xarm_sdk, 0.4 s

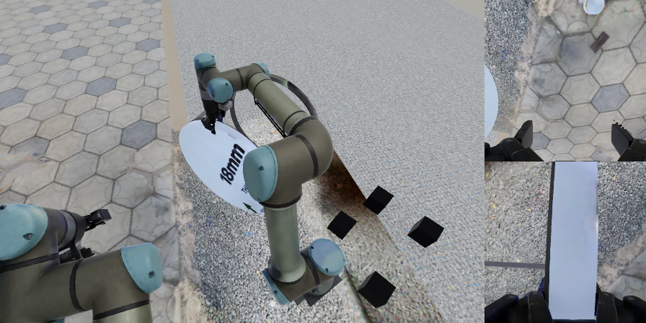R 653 -217 586, -6 -3 -100, -41 91 0, 47. L 372 318 727, 48 2 -88, 0 100 2, 88. Camera -69 118 1321, 53 -34 -77, -54 -84 0
right.set_servo_cartesian([652.6, -216.8, 586.5, -179.9, -3.5, -155.9])
right.set_gripper_position(453)
left.set_servo_cartesian([371.5, 318.4, 727.1, 178.8, 28.5, 179.6])
left.set_gripper_position(850)

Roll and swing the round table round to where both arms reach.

right.set_servo_cartesian([667.4, -209.9, 585.0, -180.1, -5.1, -155.9])
right.set_gripper_position(61)
